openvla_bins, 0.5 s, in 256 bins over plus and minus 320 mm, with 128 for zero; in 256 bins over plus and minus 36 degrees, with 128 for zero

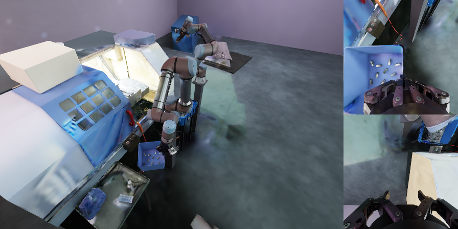R 74 -896 1991, -42 50 76, -47 60 -65, 88. L -58 290 1179, -15 73 67, 98 4 17, 4. Camera 1117, 0 -73 -68

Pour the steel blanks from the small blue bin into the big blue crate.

128 128 128 128 128 128 255 128 128 128 128 128 128 0
